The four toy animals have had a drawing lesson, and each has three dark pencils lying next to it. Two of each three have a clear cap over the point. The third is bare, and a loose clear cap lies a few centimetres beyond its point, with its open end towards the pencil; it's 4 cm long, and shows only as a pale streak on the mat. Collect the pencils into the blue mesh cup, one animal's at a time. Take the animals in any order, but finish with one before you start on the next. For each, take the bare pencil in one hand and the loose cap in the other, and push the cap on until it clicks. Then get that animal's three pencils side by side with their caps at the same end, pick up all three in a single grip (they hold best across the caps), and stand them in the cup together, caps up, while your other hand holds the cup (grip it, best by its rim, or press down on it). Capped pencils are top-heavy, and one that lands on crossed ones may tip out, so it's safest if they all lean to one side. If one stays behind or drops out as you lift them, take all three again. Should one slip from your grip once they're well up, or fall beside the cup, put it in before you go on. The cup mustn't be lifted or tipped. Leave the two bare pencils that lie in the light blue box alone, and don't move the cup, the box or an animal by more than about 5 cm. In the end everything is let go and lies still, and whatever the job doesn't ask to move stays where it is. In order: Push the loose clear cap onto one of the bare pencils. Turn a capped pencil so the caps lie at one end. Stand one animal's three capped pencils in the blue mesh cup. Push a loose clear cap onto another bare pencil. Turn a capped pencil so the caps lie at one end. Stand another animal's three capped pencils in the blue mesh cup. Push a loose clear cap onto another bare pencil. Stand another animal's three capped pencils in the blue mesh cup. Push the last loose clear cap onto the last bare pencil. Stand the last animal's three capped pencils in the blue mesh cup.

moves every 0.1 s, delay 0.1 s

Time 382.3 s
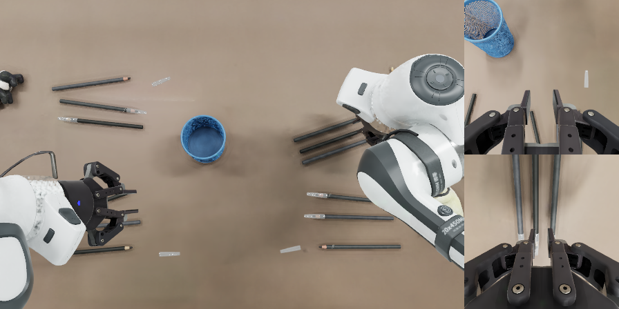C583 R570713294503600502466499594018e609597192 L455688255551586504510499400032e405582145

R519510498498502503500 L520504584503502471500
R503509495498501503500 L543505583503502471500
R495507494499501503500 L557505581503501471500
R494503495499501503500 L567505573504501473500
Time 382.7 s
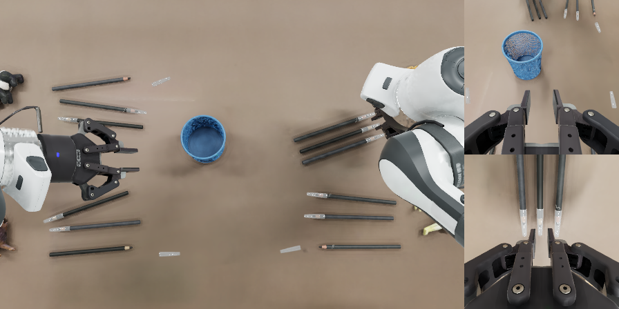C583 R578714295503600500466501594018e611597192 L460685273573569506509498400032e404585164

R494501496500501503500 L571506566504501474500
R494500496500501503500 L562513551503500481500
R494500496500501503500 L552520540503500488500
R495500496 L536522530503499492500
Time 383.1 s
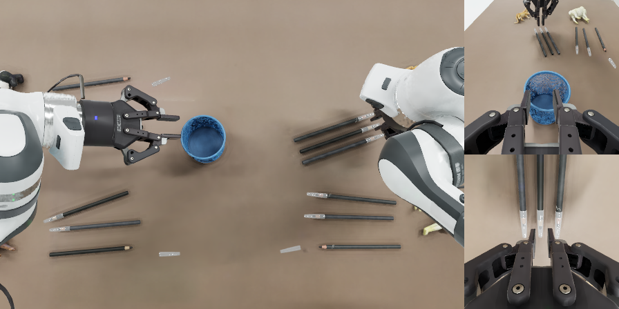C583 R577715295502600500467501594018e611597193 L478686287585552505507497400032e406592181

R496500496 L525520525503498495500
R498499496 L515515522504497496500
R500499497 L508511520504497496500
R501498498 L505509519504497497500
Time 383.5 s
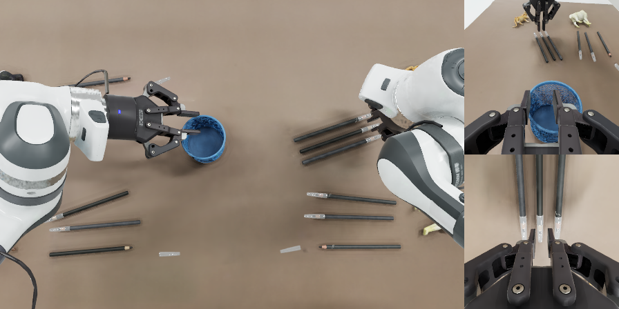C583 R576715294500600500467500594018e611597193 L485689289587550503505497400032e408595186

R502498498 L504509519503497497500
R502497499 L504509518503497497500
R502497499 L504509518503497497500
R502497499 L504509515503497497500
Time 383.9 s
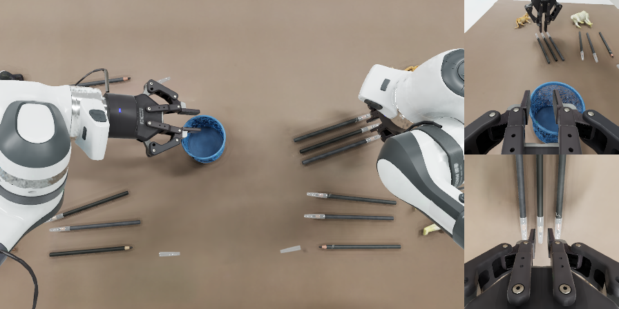C583 R576715294500600500467500594018e611597192 L485689290587549505506498400032e408596187

R502498498 L503507511502498498500
R502499498 L502504507
L500499503
L499496501
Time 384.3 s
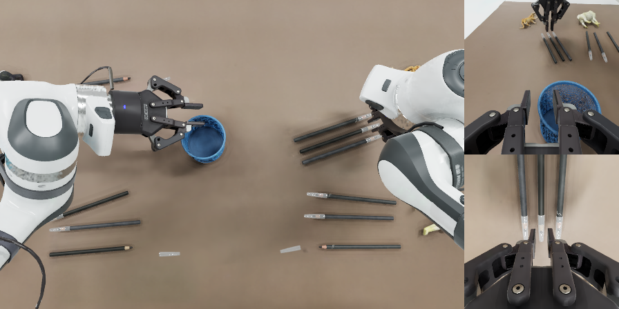C583 R576715294500600500467500594018e611597192 L487692294588548507508500400032e409598190

L498496499
L498497498
L498498497
L499498496
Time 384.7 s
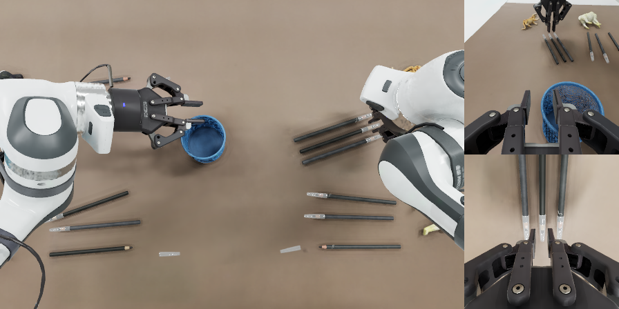C583 R576715293500600500467500594018e611597192 L487692295588547508509500400032e409598190

L499498496
L499498496
L499499496
L499499496
L499499496
L499499496
L499499496
L499499496
L499500497
hold
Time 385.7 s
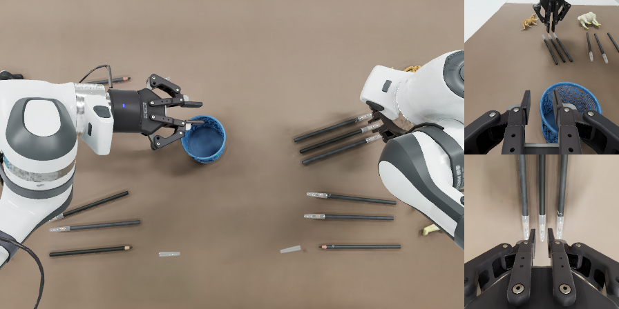C583 R576715293500600500467500594018e611597192 L487691294588547508508500400032e408598190

hold
hold
hold
hold
R500502501500500500540 L500502501
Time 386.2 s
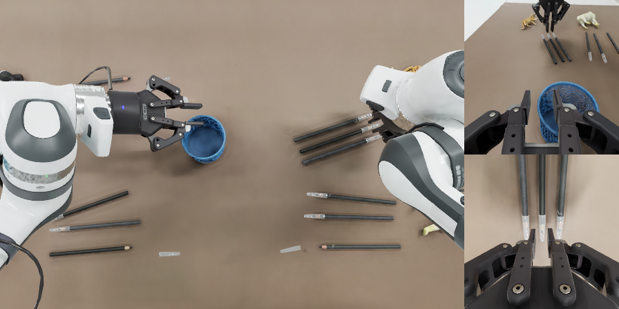C583 R576715293500600500467500594018e611597192 L486691293588547507508500400032e408597189

R500503501500500500540 L501503501
R500506501500500500540 L502506502
R500509501500500500540 L503509502
R500512501500500500533 L504512502
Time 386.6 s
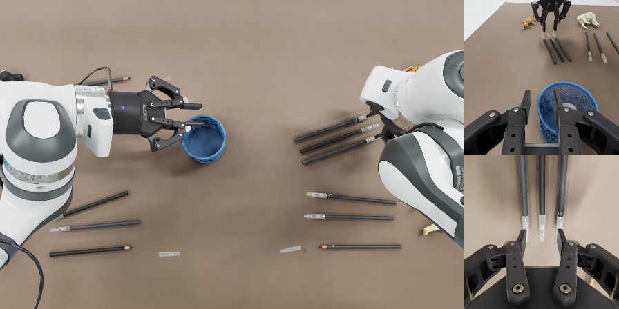C583 R576715293500600500467500594050e611597192 L486692293588547507508500400032e408597189

R500513502500500500521 L505514503
R501515502500500500508 L506516504
R501515503 L507518505
R502516504 L506516506
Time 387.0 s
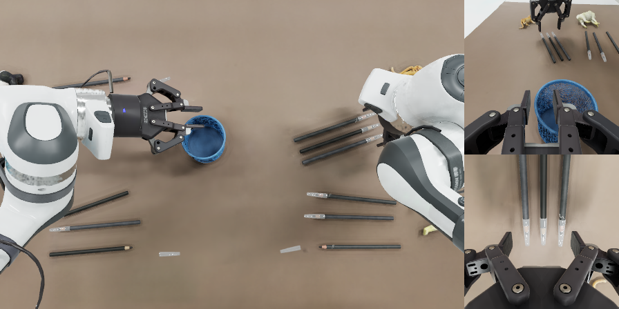C583 R576717293499600500467500594077e612597192 L487693292588547507508500400032e408597189

R502516504 L506514507
R502513504 L505511507
R502510504 L505509508
R502508504 L505509508
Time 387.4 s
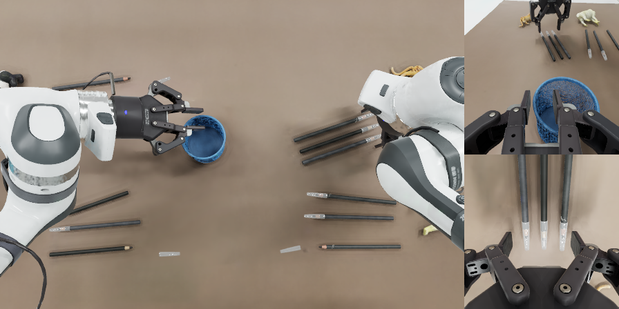C583 R576720293498600499467500595077e612598193 L487695292588547507508500400032e409598190

R502506504 L505509508
R502506504 L505508507
R501504504 L505505507
R500503504 L504502507
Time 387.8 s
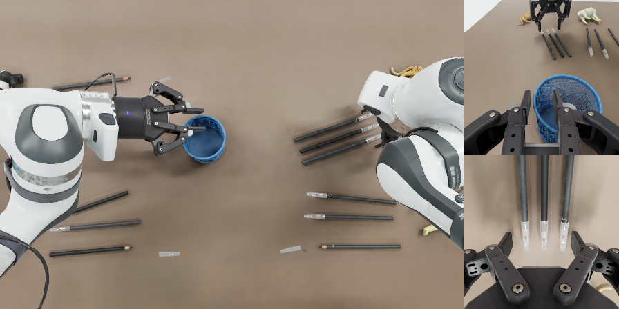C583 R576721293498600500467500594077e612598194 L487696292588548507509500400032e409598191

R499500503 L503500505
R499499503 L502499503
R500498503
R500499502
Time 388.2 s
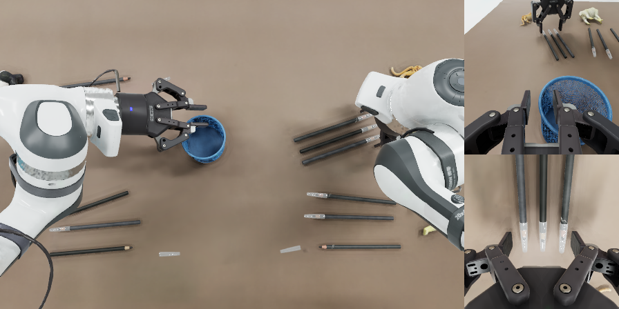C583 R576721293500600500467500594077e612599194 L488697294588547508508500400032e409600193

L499499499
L498499499
L498499499
L498499498
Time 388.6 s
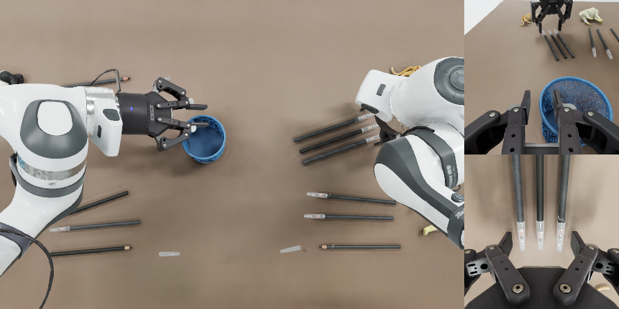C583 R576721294500600500467500594077e612599195 L488697294588547508508500400032e409600193

L498499498
L498499498
L499499498
L499499498
L499499498
L499499498
L499499498
L500499498
L500499498
L500499498
R500499500500500500460 L500499498499500500468
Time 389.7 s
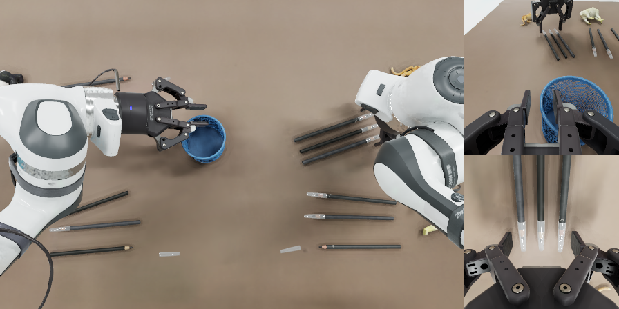C583 R576721294500600500467500594077e612599195 L488697294588547508509500400032e409600193

R500499500500500500460 L499499498499500500468
R500499500500500500460 L499499498499500500468
R500500499500500500460 L499499498499500500483
R500500499500500500460 L499500498499501500494
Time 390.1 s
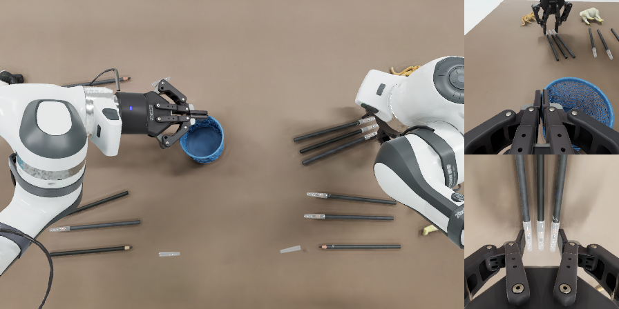C583 R576721294500600500467500594041e612599195 L488697294588547508509500400006e409600193

R500500499500500500463 L500500498499501500494
R500500499500500500471 L500500497500501500494
R500500499500500500471 L500500498
R500500499500500500471 L500500498
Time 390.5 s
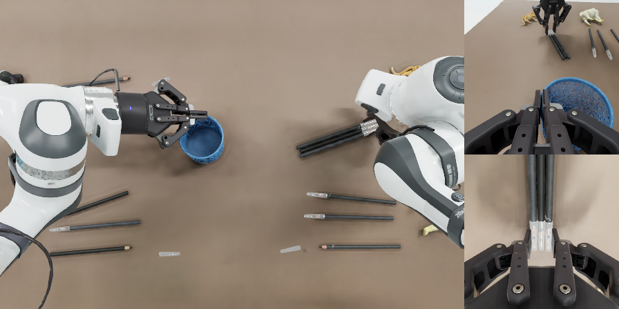C583 R576721294500600500467500594029e612599195 L488697294588547508509500400006e409600193

hold
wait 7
R500492499 L499501500
R500483499 L499503500
R500467499 L499502500
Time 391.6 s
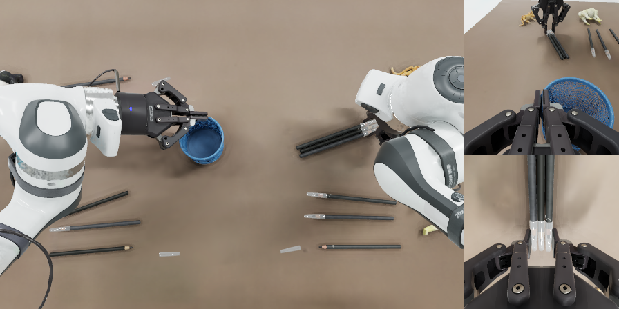C583 R576721294500600500467500594029e612599195 L488697294588547507508500400006e409600192

R501453500 L500502500
R494447498498504501490
R487447495497507503490
R476454492492517507490
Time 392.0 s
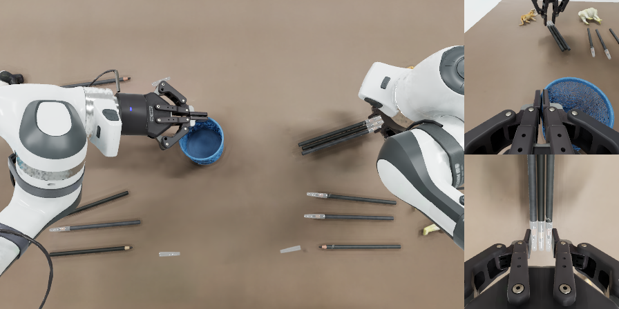C583 R576711294502600499468501595029e610596191 L488697294588547507508500400006e409600192

R469461490487527511490
R461464490484533513490
R456466493483536514490
R451467494482536514490
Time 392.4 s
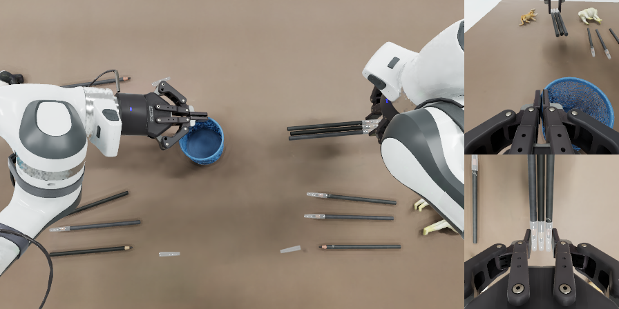C583 R568699290494599488495511599029e609595189 L488697294588547507508500400006e409600192

R448469496481536514490
R447470497478536512490
R448470497476535510490
R448469498474534509490
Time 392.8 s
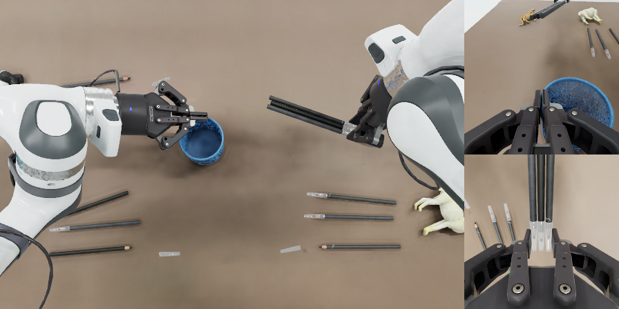C583 R555689285479595475531530590029e607597192 L488697294588547507508500400006e409600192

R448468499473533509490
R448467499473533508490
R448467500473533508490
R449466499471531506490
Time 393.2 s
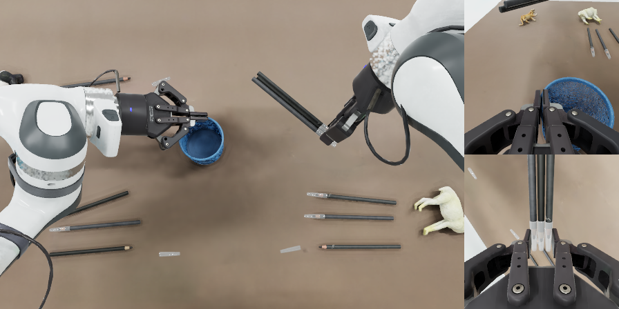C583 R541680282464585462558552563029e606601198 L488697294588547507508500400006e409600192

R450465498468529504490
R450464498467527502490
R449464499466526502490
R449465500466525502490
